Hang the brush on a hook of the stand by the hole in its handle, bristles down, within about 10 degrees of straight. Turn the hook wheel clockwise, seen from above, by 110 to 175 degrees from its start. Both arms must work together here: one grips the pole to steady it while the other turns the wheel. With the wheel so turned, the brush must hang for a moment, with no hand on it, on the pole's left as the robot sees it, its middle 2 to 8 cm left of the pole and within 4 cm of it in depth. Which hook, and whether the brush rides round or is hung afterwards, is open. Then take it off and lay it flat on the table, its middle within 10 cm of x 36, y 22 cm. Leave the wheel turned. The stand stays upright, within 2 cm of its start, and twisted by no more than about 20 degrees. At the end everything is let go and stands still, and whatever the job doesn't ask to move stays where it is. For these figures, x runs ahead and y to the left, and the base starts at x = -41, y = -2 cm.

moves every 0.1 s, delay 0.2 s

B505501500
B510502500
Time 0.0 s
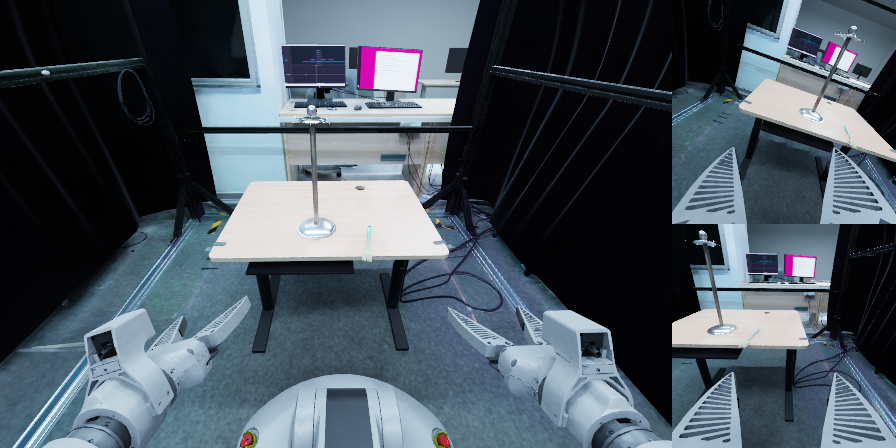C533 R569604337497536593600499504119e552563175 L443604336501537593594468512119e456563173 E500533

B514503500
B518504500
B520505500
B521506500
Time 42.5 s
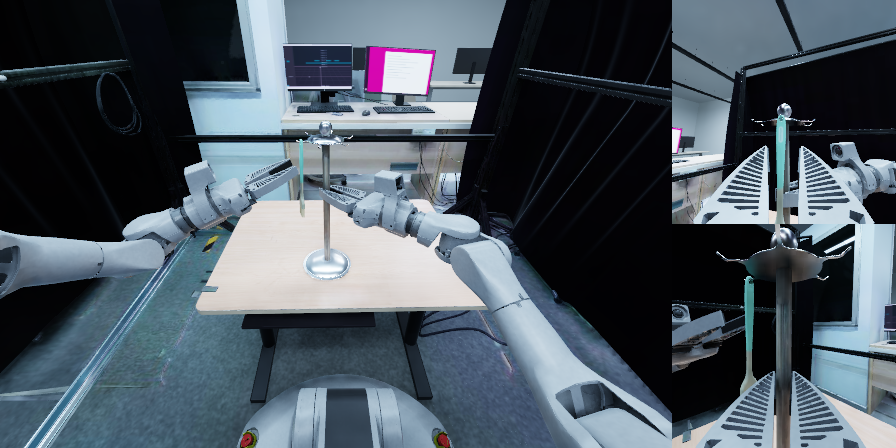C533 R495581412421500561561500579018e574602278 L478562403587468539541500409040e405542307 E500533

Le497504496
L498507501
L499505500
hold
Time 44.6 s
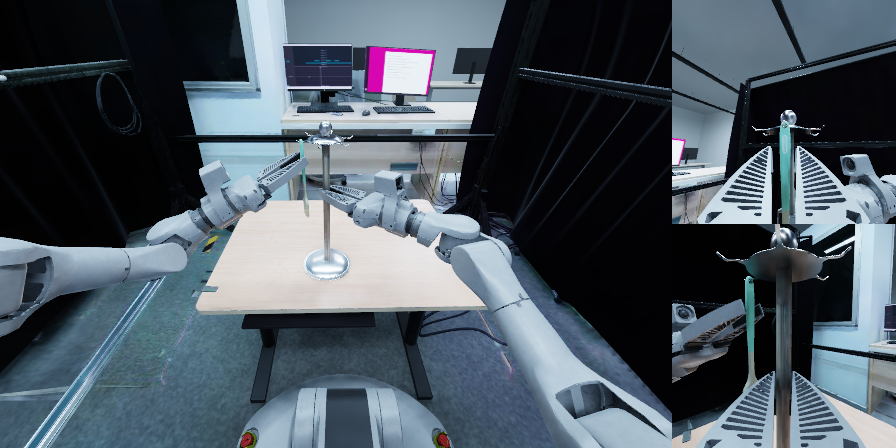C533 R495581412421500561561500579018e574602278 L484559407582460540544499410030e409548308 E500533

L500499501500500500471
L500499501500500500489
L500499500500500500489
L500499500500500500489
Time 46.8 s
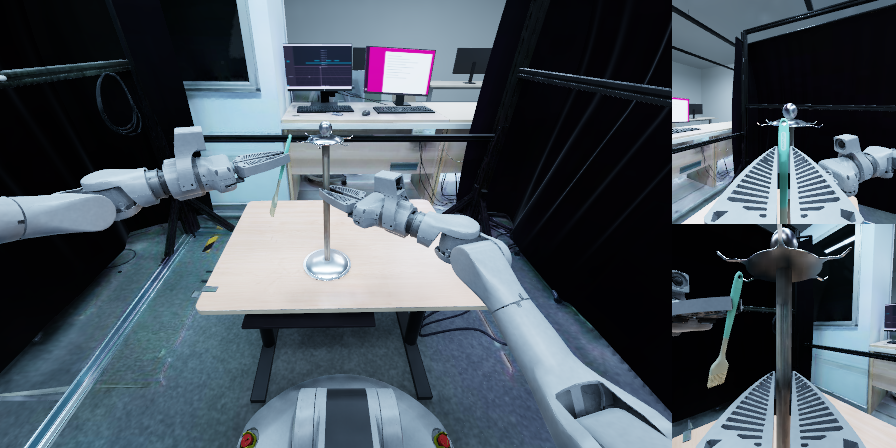C533 R495582412421500561561500579018e574602278 L475556404590494544544499410013e392526293 E500533

L494497497499500502490
L495499497
L495498497499501502490
L496499497499501503490
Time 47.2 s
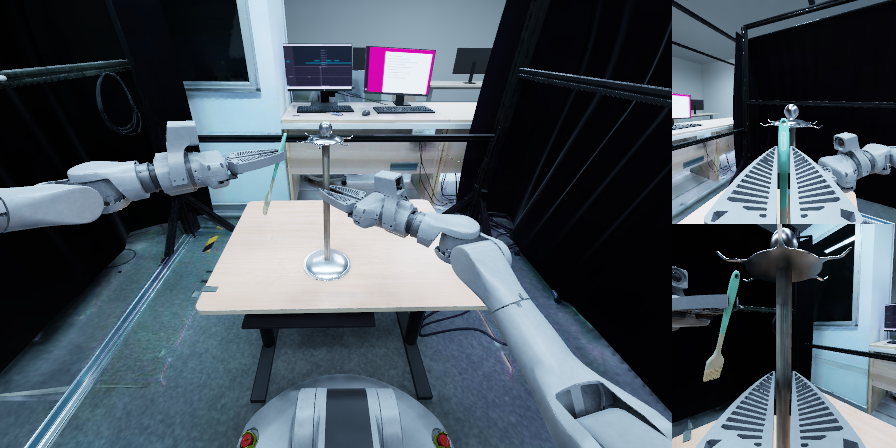C533 R495582412421500561561500579018e574602278 L472555403589498545545499411013e390523290 E500533

L497498498
L498498499
hold
hold
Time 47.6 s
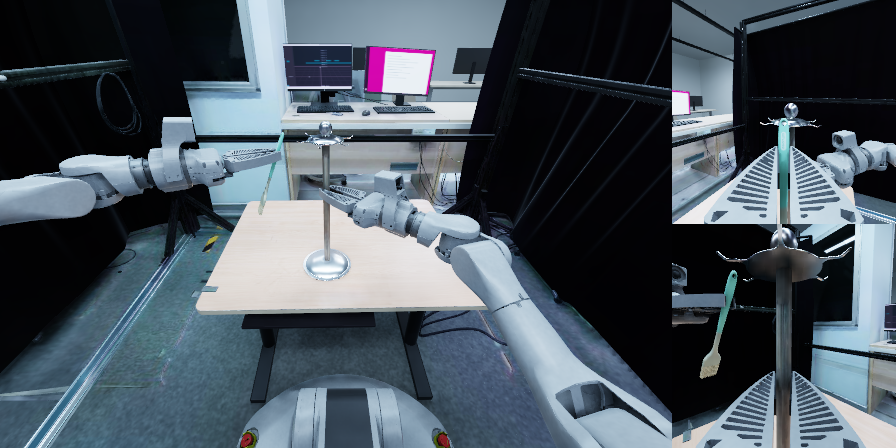C533 R495582412421500561561500579018e574602278 L471554403590500544544499410013e390522289 E500533

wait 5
R500500500500500500540 L499507502498498502490
R500500500500500500540 L497515505497497505490
R500501500500500500535 L495525510494495509490
R500502500499500500510 L494532513492493511490
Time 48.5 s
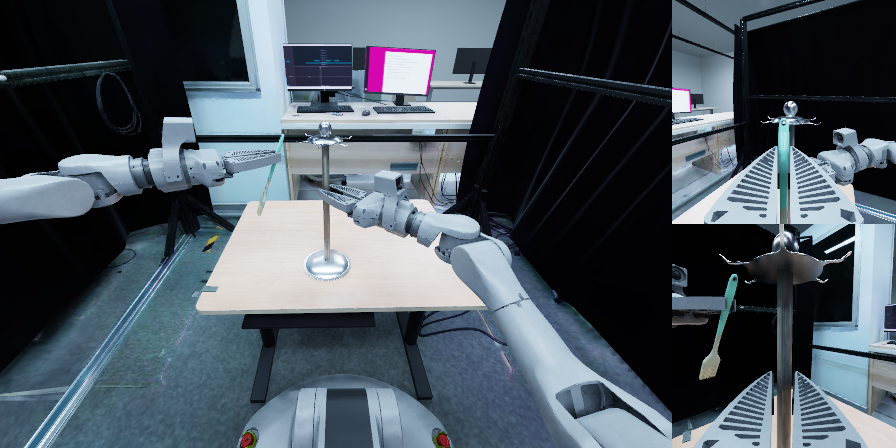C533 R495581412421499561561500579038e574602278 L470556403589503545545499411012e389521288 E500533

L495522509494495508490
L495523509495495508490
L494531512493494511490
L496524508494496508490
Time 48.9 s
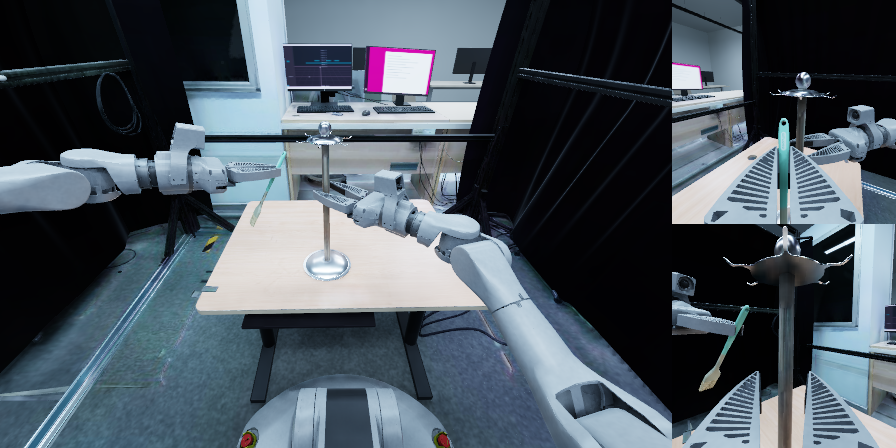C533 R495581412421499561561500579059e574602278 L468567407584519551552497415012e389519287 E500533

L497522509494495508490
L496531511493494511490
L498523508494496509490
R504500498 L499524509494496508490
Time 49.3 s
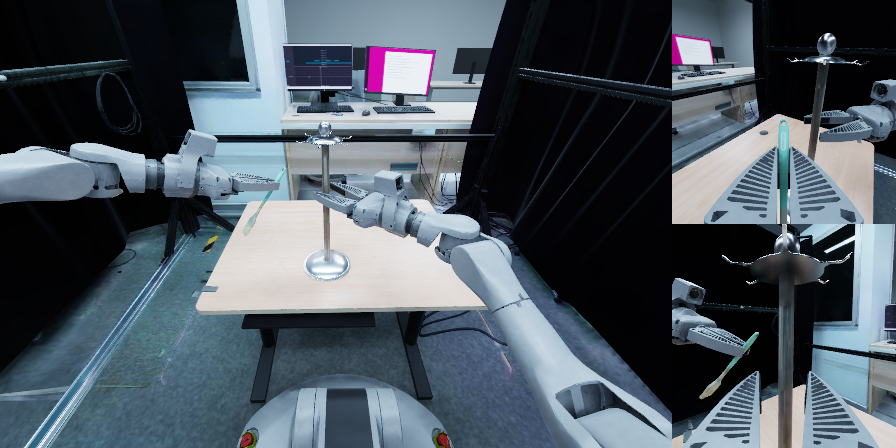C533 R495581412421500561561500579059e574602278 L466577411577533554558497419012e389517287 E500533

R507500495 L497531511493494511490
R506503495 L499525508494495509490
R510505490 L502524507493496508490
R516504485 L502532509491494510490
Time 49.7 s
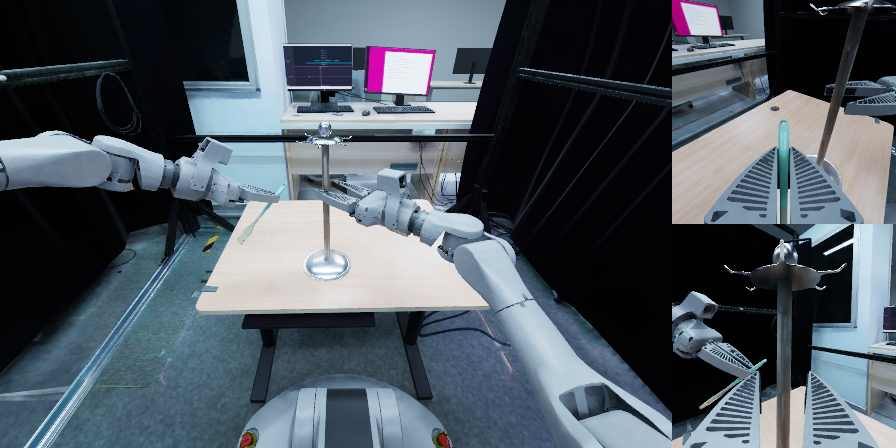C533 R497580412421499562562500579059e575602277 L463589415566550556566498424012e392515291 E500533

R513506487 L503524507493495507490e509501514
R513507487 L506524506493495507490e511503516
R517506484 L503540505490493509490
R512507488 L506530502492496506490
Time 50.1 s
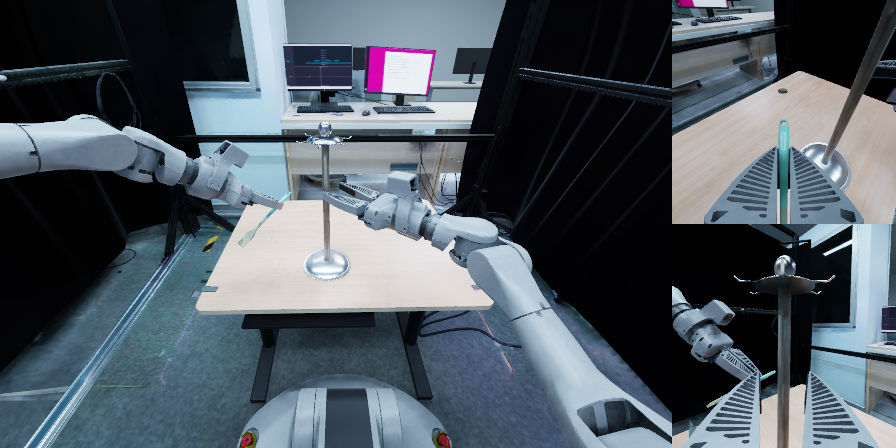C533 R502580408421499562562500579059e577603274 L464596419557561555570499429012e395513296 E500533

R512507487 L509526505492495506490
R516505484 L509533507489493508490
R512506487 L511526503492496507490
R512507487 L511526504492495507490
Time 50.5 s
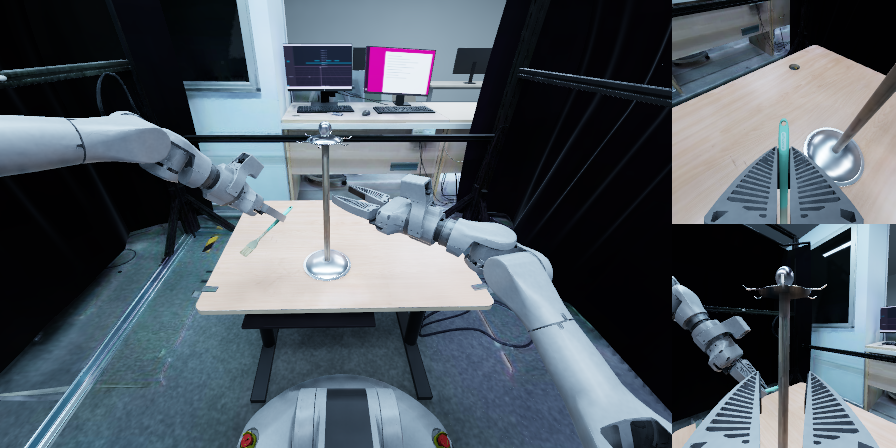C533 R508579403421499562562500579059e581604269 L465610422543575551578498437012e403513305 E500533

R517505485 L510533506490493508490
R512506488 L510526504492495506490
R504506493 L511527503492496506490
R500504496 L510534505490494507490
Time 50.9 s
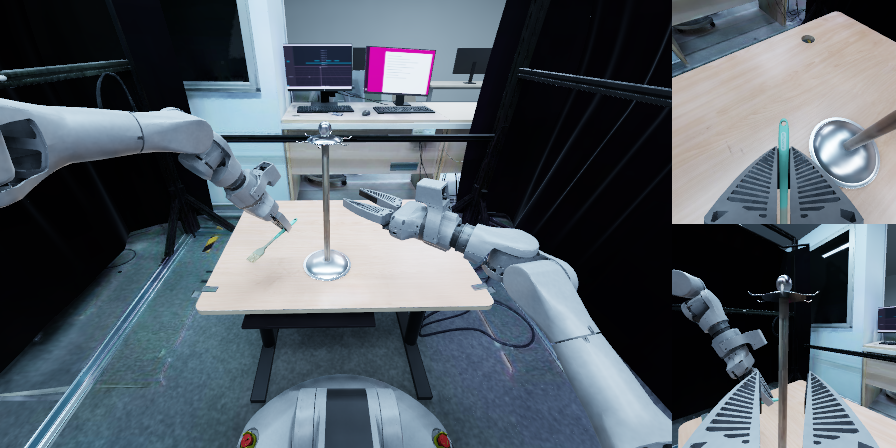C533 R514580398421499562562500579059e585604265 L467621424531584544583499444012e417514316 E500533

R500504498 L511526501493496505490e539515517
R500504498 L511526498496499503490e523517510
R500504498 L503535498496498503490
R500504498 L504535496497499501490
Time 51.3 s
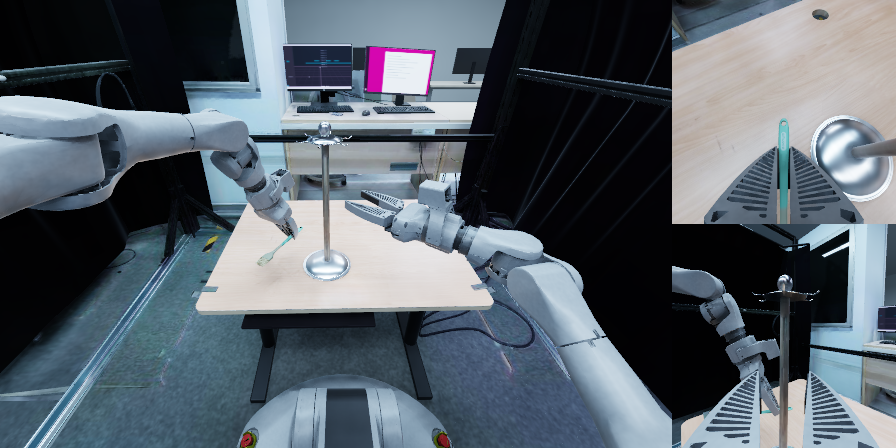C533 R512576396421499561561500579059e582600262 L467625425521590538586501450012e429513321 E500533

R500502499 L504528496
L501520497
L502514498
L501508498
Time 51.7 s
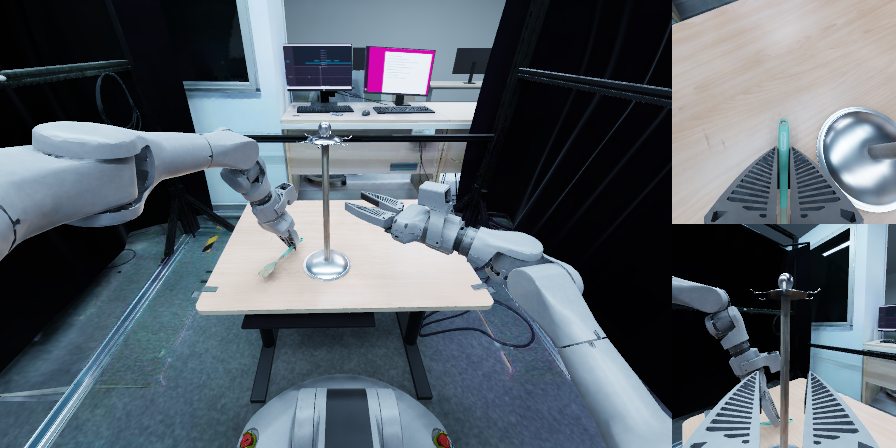C533 R512577395421499561561500579059e582600262 L467636425520591536587501451012e435519324 E500533

L501505498
L501504499500500500520
L501504499500500500520
L500503499500500501516
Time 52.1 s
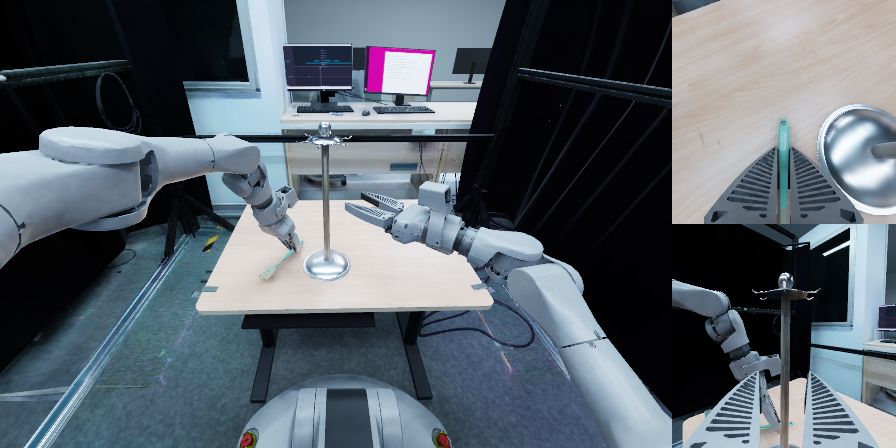C533 R512577395421500561561500579059e582600262 L467638425520591536587501451012e435520324 E500533

L500503499
L501502499
L501502499
hold
